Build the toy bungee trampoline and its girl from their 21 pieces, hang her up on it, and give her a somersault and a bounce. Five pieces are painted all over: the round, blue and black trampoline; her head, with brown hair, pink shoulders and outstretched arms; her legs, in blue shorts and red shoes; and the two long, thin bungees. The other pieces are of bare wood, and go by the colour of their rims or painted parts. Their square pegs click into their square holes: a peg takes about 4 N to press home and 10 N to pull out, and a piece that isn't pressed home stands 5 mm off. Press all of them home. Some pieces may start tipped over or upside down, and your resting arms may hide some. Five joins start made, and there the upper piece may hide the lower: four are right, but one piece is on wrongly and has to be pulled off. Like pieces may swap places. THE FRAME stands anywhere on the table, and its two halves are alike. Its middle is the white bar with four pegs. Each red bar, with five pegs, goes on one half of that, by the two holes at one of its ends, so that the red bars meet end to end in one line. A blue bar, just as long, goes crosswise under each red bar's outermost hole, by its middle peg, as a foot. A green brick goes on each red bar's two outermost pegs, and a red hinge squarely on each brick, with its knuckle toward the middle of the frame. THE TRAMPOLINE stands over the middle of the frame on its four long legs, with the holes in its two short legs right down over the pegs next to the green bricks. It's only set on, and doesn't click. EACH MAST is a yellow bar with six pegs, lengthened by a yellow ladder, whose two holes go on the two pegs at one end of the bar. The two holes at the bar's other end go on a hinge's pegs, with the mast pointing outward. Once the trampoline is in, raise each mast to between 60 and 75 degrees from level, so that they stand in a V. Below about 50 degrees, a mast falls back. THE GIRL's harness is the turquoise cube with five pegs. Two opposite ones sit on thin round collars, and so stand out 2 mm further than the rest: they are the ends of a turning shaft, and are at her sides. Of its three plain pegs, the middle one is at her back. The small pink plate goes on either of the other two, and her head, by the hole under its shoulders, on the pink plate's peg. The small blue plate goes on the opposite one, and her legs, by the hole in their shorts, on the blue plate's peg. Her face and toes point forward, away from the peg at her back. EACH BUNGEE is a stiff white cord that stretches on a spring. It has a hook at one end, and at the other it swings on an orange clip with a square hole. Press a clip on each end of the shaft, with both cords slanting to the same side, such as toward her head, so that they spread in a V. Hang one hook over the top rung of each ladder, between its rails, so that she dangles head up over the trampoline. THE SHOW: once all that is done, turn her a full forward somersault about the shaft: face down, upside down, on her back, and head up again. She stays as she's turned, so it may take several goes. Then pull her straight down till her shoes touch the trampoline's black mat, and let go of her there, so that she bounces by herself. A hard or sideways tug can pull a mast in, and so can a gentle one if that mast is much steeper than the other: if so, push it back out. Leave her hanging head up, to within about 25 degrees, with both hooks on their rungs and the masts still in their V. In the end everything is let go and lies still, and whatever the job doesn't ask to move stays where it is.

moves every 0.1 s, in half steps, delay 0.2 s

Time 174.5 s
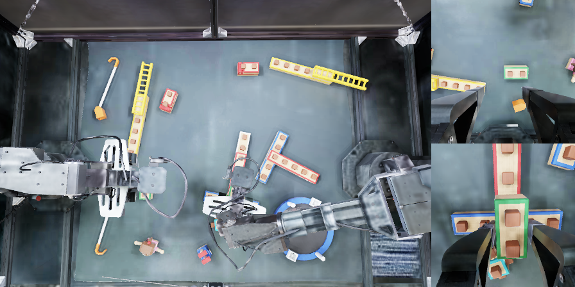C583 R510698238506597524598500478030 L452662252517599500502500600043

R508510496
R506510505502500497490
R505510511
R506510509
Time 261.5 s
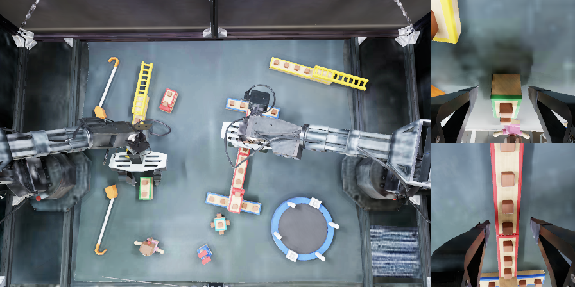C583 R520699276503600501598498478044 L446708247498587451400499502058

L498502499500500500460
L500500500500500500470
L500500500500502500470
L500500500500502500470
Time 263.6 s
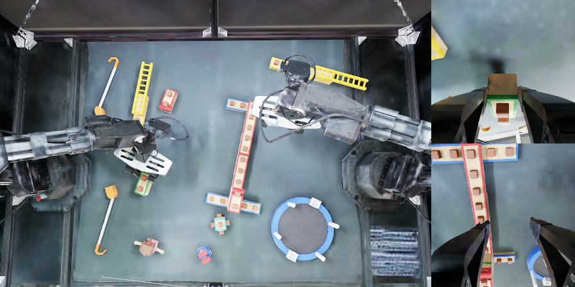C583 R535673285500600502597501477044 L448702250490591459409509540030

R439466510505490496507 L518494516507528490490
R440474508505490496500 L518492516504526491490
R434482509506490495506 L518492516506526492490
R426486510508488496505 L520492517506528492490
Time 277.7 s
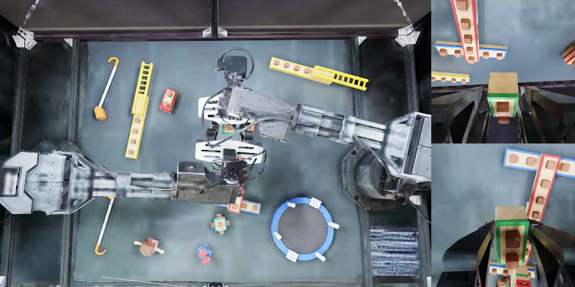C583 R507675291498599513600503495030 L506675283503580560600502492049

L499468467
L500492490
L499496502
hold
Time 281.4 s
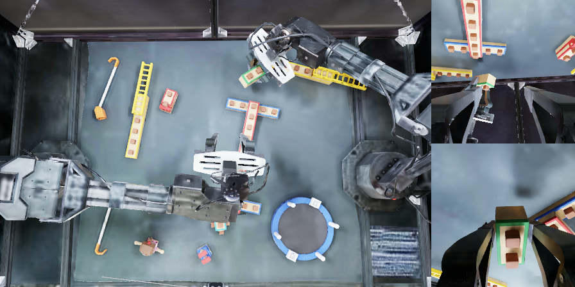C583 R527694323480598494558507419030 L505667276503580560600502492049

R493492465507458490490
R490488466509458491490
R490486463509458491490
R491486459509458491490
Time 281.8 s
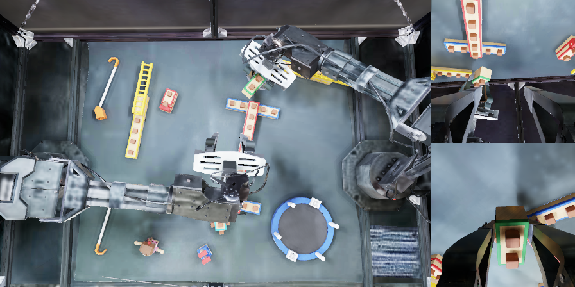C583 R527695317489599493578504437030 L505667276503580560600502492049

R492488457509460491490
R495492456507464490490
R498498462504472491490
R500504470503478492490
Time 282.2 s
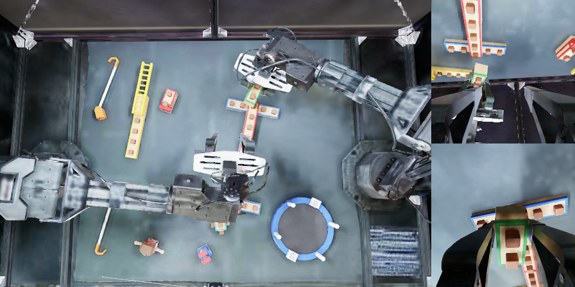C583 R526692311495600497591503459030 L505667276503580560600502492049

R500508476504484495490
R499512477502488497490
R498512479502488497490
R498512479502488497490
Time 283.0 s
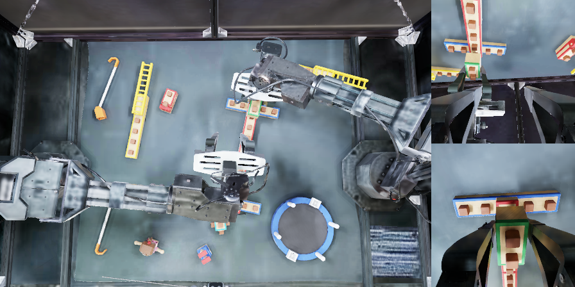C583 R526694304501600500597499476030 L505667276503580560600502492049

R497502493
R496502495
R496502495
R496502495
R496502495
R496502495
R496502495
R498502496
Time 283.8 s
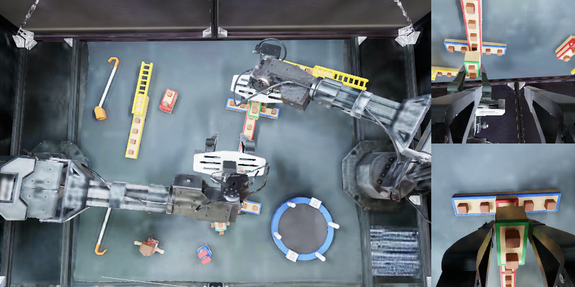C583 R526694304501600501597499477030 L505667276503580560600502492049

hold
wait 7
R501508498
R501514496497498500490
R501512496
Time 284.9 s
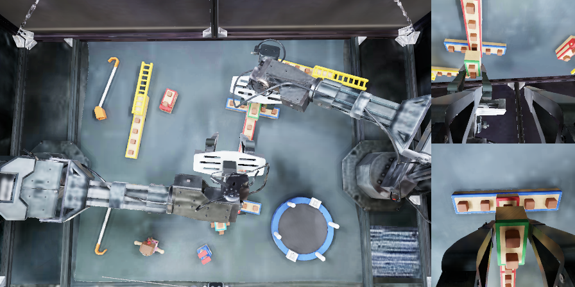C583 R526694303501600501598499478030 L505667276503580560600502492049

R501514496
R502516497
R502518497
R502518497
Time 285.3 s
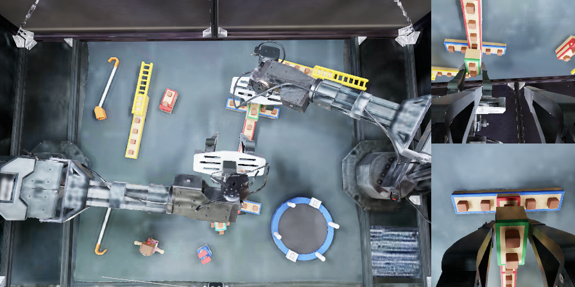C583 R526695303500600500597500478030 L505667276503580560600502492049

R501514498
R502514497
R502512497
R504512498
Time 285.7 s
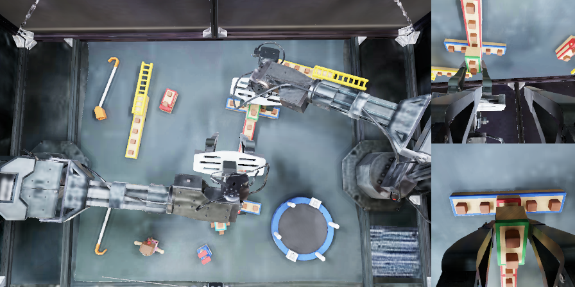C583 R526697303500600500597500478030 L505667276503580560600502492049

R504514498
R504514498
R504514498498498496490
R504514498
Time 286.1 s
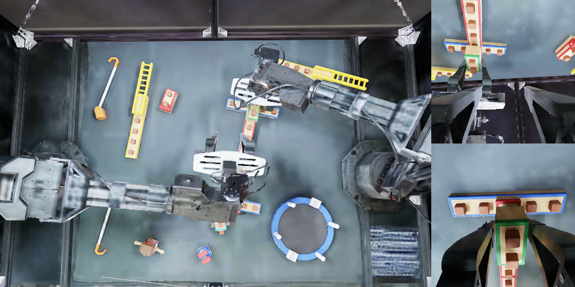C583 R526698303500600500598500478030 L505667276503580560600502492049

R500500500500500500490
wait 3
R496504499
R491506499497498500490
R493508500
R494508501
R497504508500498497490
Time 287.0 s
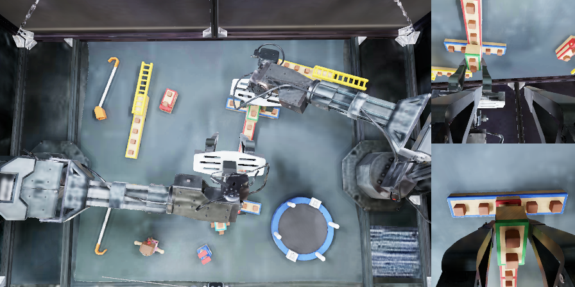C583 R526698303500600500598500478030 L505667276503580560600502492049

R501502513502498497490
R503500517
R504500515504500498490
R505500514502500497490
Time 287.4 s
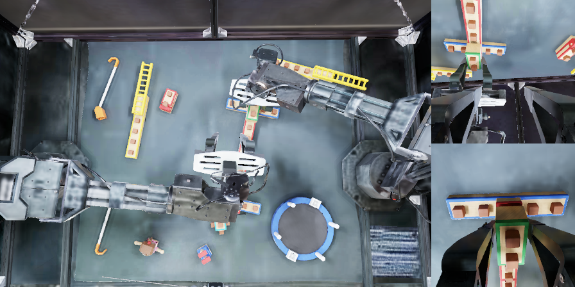C583 R526699303501600500598499479030 L505667276503580560600502492049

R507500507
R507500500498500499490
R505498496
R505498489496500499490
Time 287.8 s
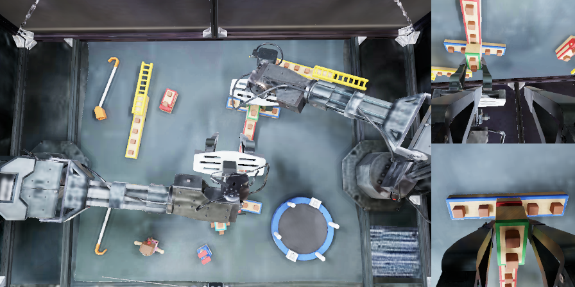C583 R526699303502600500598498479030 L505667276503580560600502492049

R503498485
R499496484496500502490
R496496485
R491496491
R488498496499500504490
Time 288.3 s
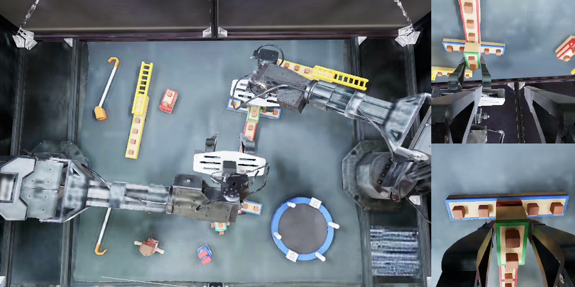C583 R526699302502600499598497478030 L505667276503580560600502492049

R487498498
R489498505502498501490
R493498510
R493496513504498501490
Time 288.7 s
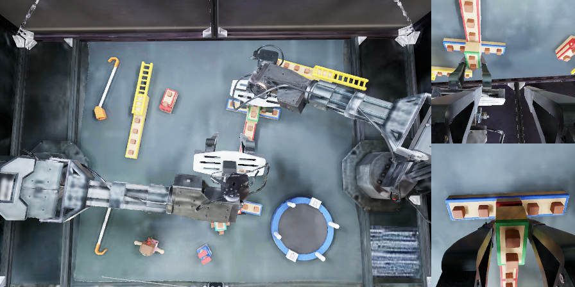C583 R526699302501600499598498478030 L505667276503580560600502492049

R499500514
R503500520504500498490
R503498520
R507498515
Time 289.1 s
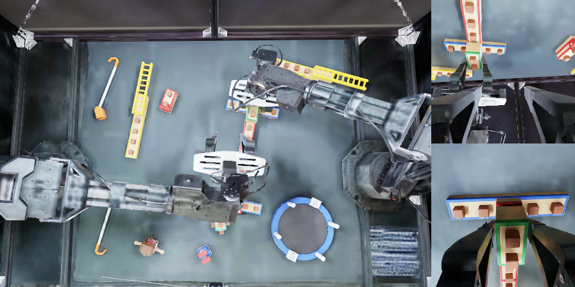C583 R525699302502600500598498479030 L505667276503580560600502492049

R511498508500500497490
R512498504
R510498500498500499490
R506498495497502500490
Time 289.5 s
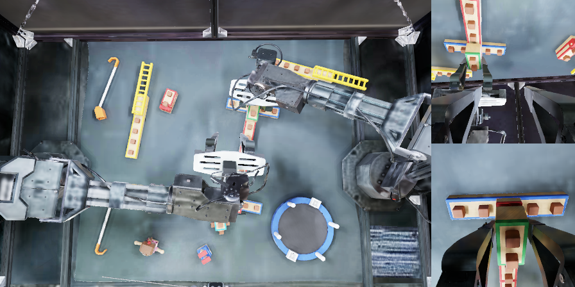C583 R526699303502600500598498480030 L505667276503580560600502492049

R506496492
R501496488496500502490
R499496484495500504490
R496496485
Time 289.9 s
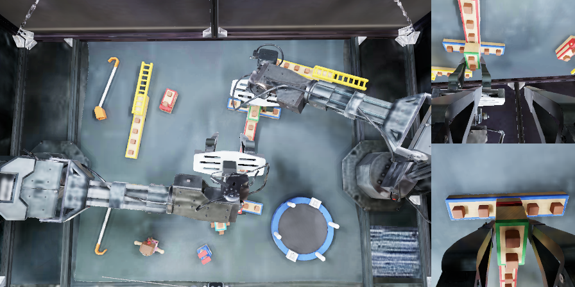C583 R526699303503600500598497479030 L505667276503580560600502492049

R493496493500500503490
R487496501
R486498502
R488498506
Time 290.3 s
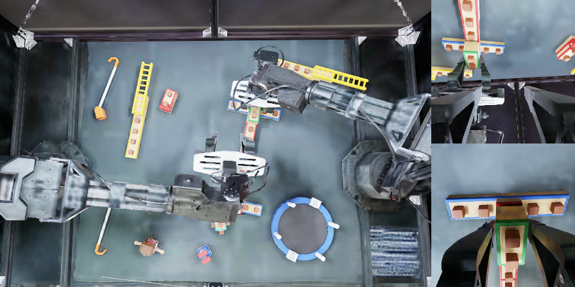C583 R526699301502600498598498479030 L505667276503580560600502492049

R491500513503500500490
R495500516
R499500519504500498490
R504500522
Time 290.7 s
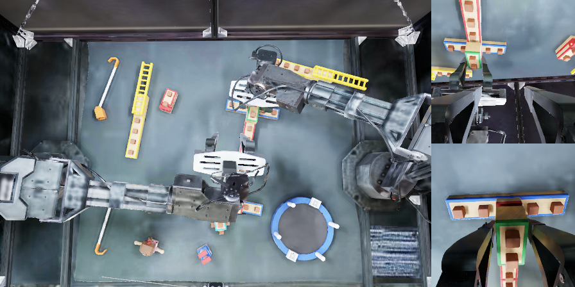C583 R525699302502600499598498479030 L505667276503580560600502492049

R505500521
R505502511
R504504505
R504506501497502500490
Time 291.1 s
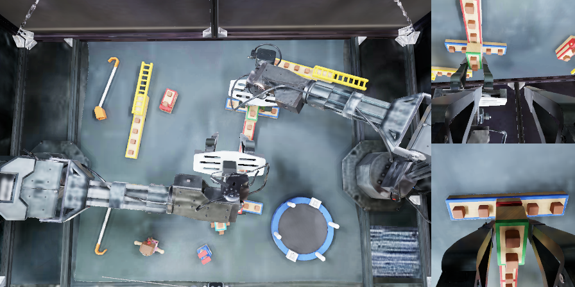C583 R525699303502600500598498480030 L505667276503580560600502492049

R507510497
R507512497
R508516496
R510518497498502496490
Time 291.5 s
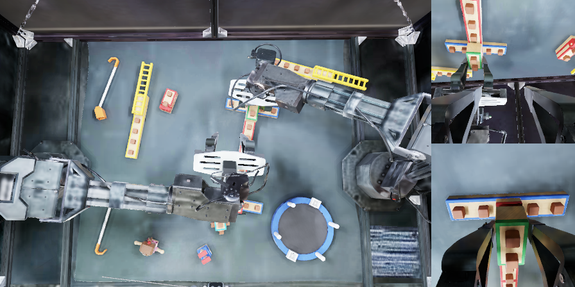C583 R525700303502600500598498480030 L505667276503580560600502492049

R511524498
R511522498
R514526498497500493490
R514528498497500493490
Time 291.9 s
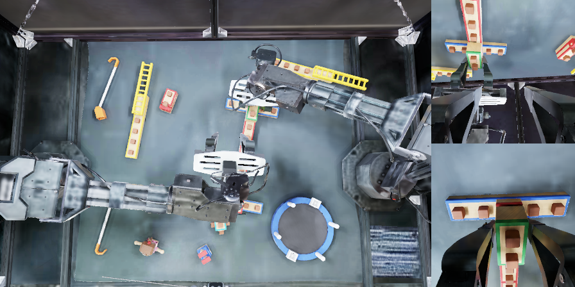C583 R525700303501600500598499480030 L505667276503580560600502492049

R517530497497500490490
R518530496497500490490
R500500500500500500490
R500500500
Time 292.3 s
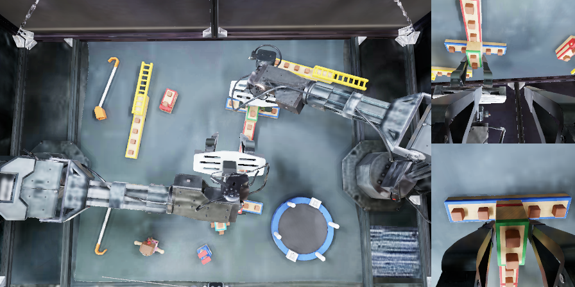C583 R525701303501600500598499480030 L505667276503580560600502492049

R503504500
R503506500
R507512497498500496490 L482494521495504504500
R512518497499498494490 L464492546489510509500
R514522498499498492490 L457488555487510511500
R515526496499498492490 L450498558487510508500
R520532497497498490490 L445514552484512508500
R521536495498498489490 L447520546484512508500
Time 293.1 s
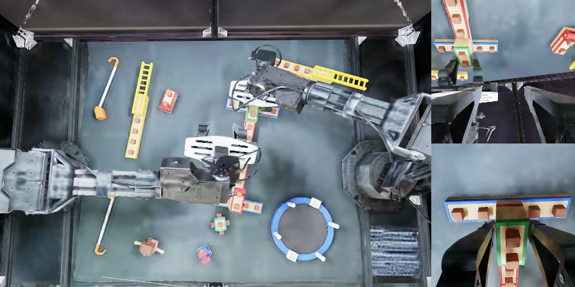C583 R525701303501600501598499480030 L501666282502583556599506487049

R522534496498498489490 L443526545485510507500
R525536496497498488490 L438532541485510507500
R525538496497498488490 L439532537485510507500
R522538496495500489490 L436536530485510504500
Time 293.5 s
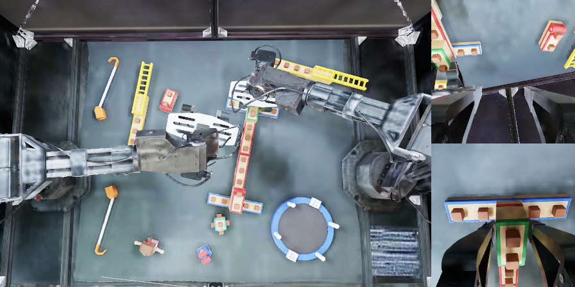C583 R525701303502600502598499480030 L491668291502587549597509480049

R524538495495498489490 L433540528485510504500
R524536495495498489490 L435540525485510504500
R518530496497500490490 L433544521486508502500
R514524495496500492490 L431546517487506501500
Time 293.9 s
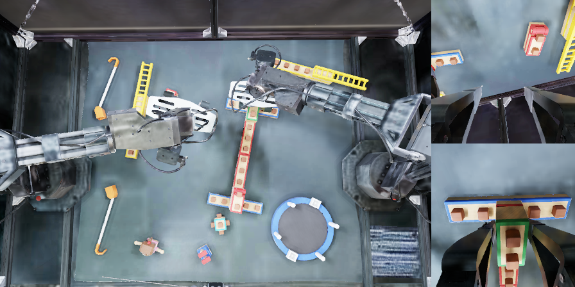C583 R525701303502600502598499481030 L480673298503591541596509472049

R512518497496500495490 L432548512487506501500
R508512499497500498490 L431550509487506501500
R504504498497502498490 L431554507486506499500
R501500498497502500490 L433554503487504498500
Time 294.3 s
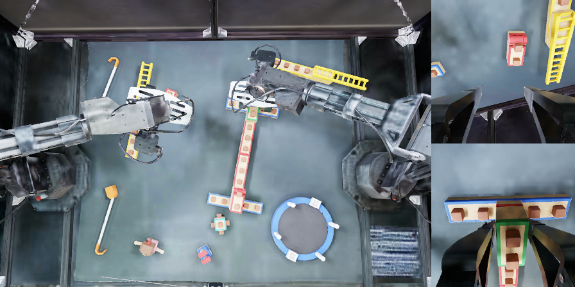C583 R525701303502600502598499481030 L468679302505594534594507467049

L439558503490502497500
R501504498 L446560500491502499500
R502504497 L454558499492502501500
L462550497492502501500
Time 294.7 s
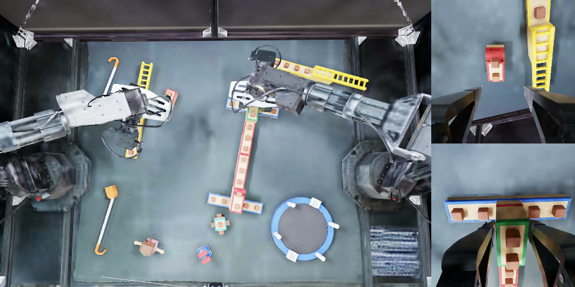C583 R525701303502600502598499481030 L457686304508596528593502464049

L475536497494500501500
R503502500497500500515 L486524495
R503502500497500500515 L493518493
R502502497498500499513 L495516494
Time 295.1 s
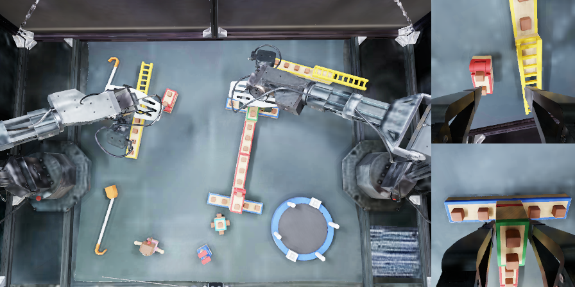C583 R525701303502600501598499480031 L451692305510596525593500463049

L495516494
L495516494
L495516494
L495516494
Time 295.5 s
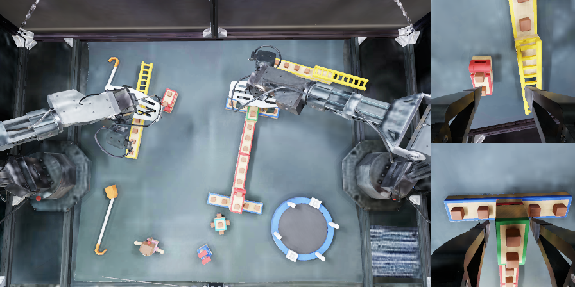C583 R525701302501600500598499480044 L451692305511596525593499463049

R502490501 L495516494
R502482501 L496514495
R499476502 L498512496
R494470505 L500506497
R492468504 L498506499
R491468506 L498504499
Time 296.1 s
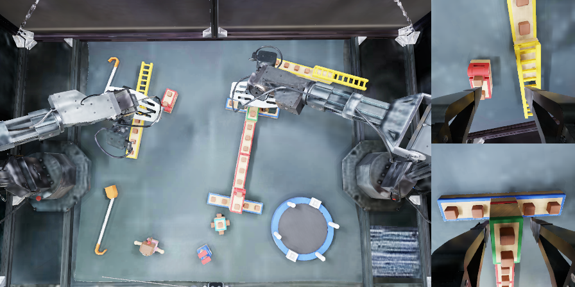C583 R527701302504600499598496480044 L450694304510597524593500463049

R491468506 L500504497
R491468506 L500506497
R492474504 L498506499
R491480506 L498504499
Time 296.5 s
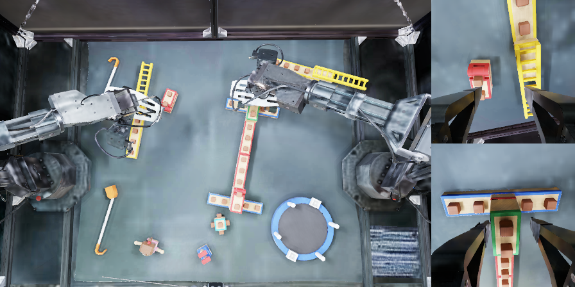C583 R527697302504600499598496480044 L450694304510597524593500463049

R491484506 L500504497
R491484506 L500506497
R492484504 L498504499
R491484506 L498504499
R491484506 L500506497
R492484504 L500504497
R492484504 L498504499
R492486504 L498506499
R493484507 L500504497
R493484507 L500504497
R492486504 L498506499
R492486504 L498504499
R492486504 L500504497
R494484505 L500506497
R494484505 L498504499
R494488505 L498504499
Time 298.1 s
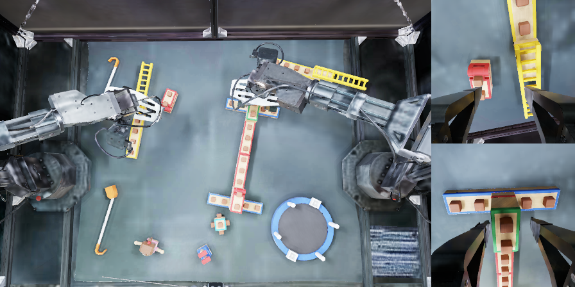C583 R527696302504600499598496480044 L450694304510597524593500463049

R495490504 L500504497
R495490504 L500504497
R495490504 L498506499
R495490504 L498506499
R495490504 L500504497
R495490504 L500504497
R495490504 L498504499
R495490504 L527514493
R495492504 L552526486
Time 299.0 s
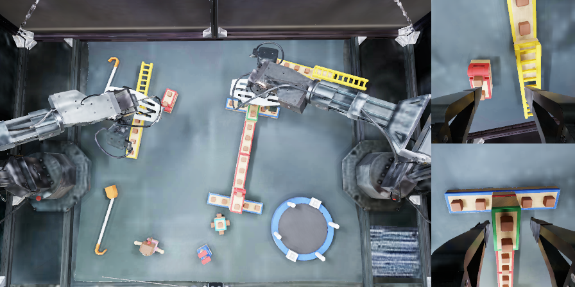C583 R526696302503600500598497480044 L450694304510597524593500463049

R496496502 L568526485
L555516488
L533518499
L518526506
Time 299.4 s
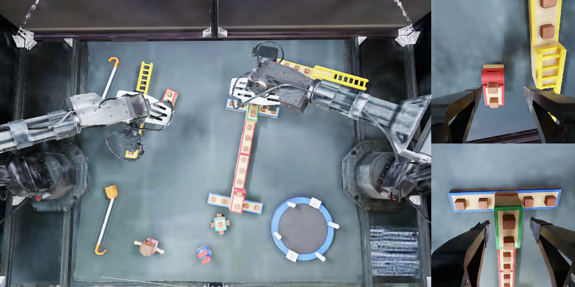C583 R526695302502600500598498480044 L457698302508597523593501464049

L513530509
L510528510
L507522507
L503514507
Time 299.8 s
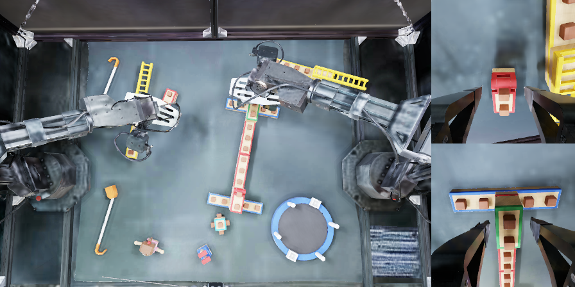C583 R526695302502600500598498480044 L460702302509597523593500463049

L501514506
L501516506
L500518507
L498518506
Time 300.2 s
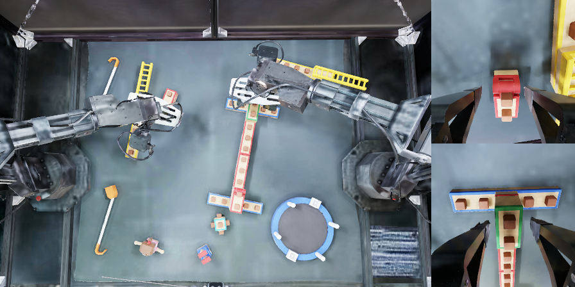C583 R526695302502600500598498480044 L461705303510597524593500462049

L498518506
L498512503
L496506502
L496504502
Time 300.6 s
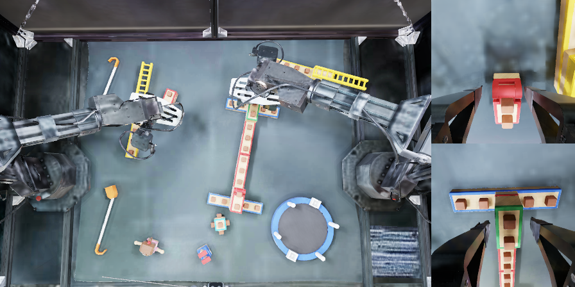C583 R526695302502600500598498480044 L461708304510597524593500462049

L496504502
L498502503
L496502502
L497502500
L497502500
L498502503
L498502503
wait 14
L498502499499500502460
L498502499499500502460
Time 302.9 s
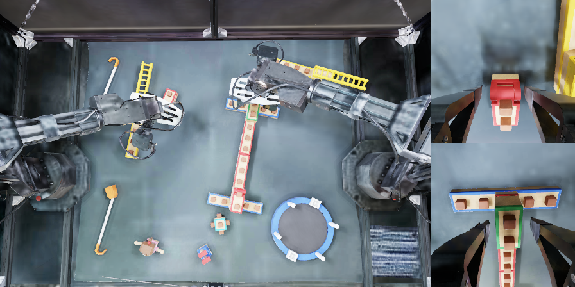C583 R526695302502600500598498480044 L461708304509597524593500463049

L500500500500500500465
L500500500500500500470
L500500500500500500470
L500500500500500500470
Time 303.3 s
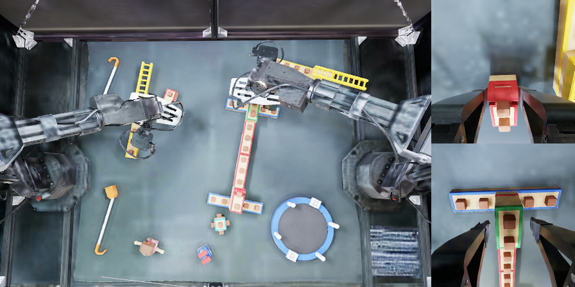C583 R526695302502600500598498480044 L461708304509597523593500463031

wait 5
L512472494502502504490
L521444488505504506490
L527438487504504505490
L539434477508506506490
L548434471513506509490
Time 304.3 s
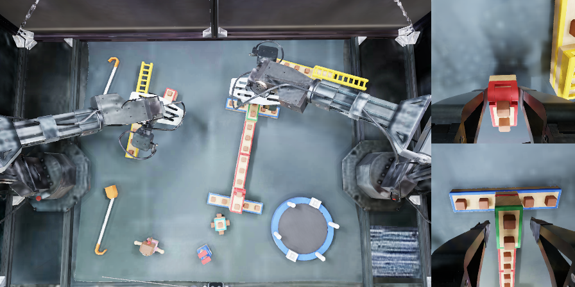C583 R526695302502600500598498480044 L461706304505597524593504464031

L550440469513506509490
R486456499502502504500 L554438463517504510490
R473412500504502508500 L559434456522502514490
R450390494507504515500 L562426446528502513490
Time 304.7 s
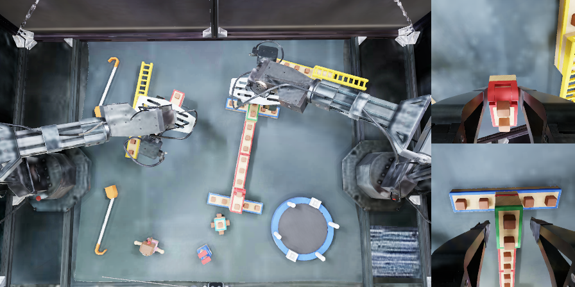C583 R526695302502600500598498480044 L467695299501596529592511462031

R434392482507504517500 L562424439530500510490
R430412474507504517508 L553434444528498506490
R431428472505504516508 L546444454528498503490
R437442474505504516505 L539452459524498500490
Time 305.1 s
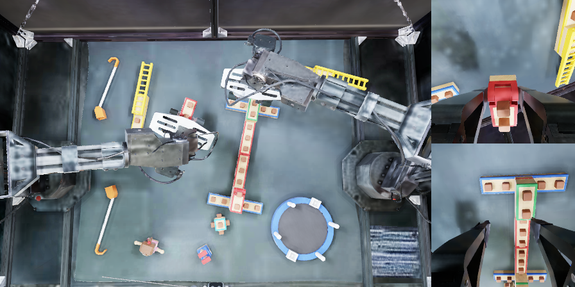C583 R517677302495600504597506477046 L478683290492589545591525467031

R436452473504504515505 L525466476516500499490
R436462473504504515505 L514480488508502499490
R440472474503504512500 L508488499
R455484480501502508500 L504490501
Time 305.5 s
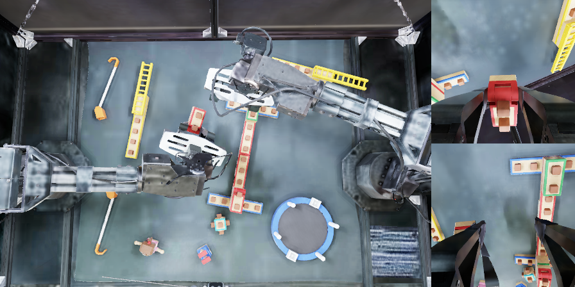C583 R506666298484598508595517474055 L483678284490583555591530471031

R460496483500502507500 L506490499
R463504486501502506500 L506490499
R463508483501502506500 L506490499
R467508484501500506500 L507490500
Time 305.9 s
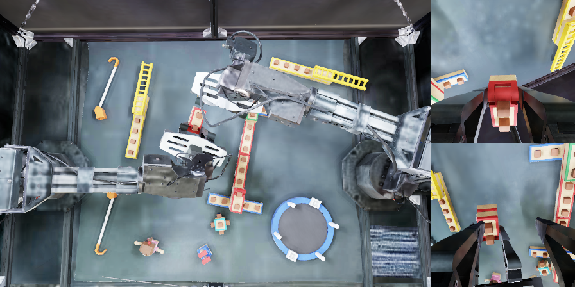C583 R498662295479597510593523472057 L483677284490583555591530472031

R474506488 L507490500
R477506491499500504500 L506490499
R479506492 L506490499
R477508491500500503500 L506490499
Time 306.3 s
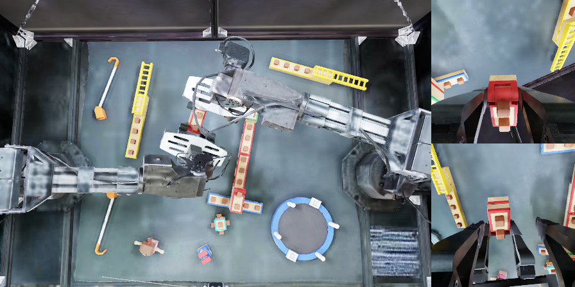C583 R494663293476596510592526472057 L483678284490583556591530472031

R478508489 L506490499
R483508490500500503500 L506490499
R489506495 L506490499
R492506497 L506490499
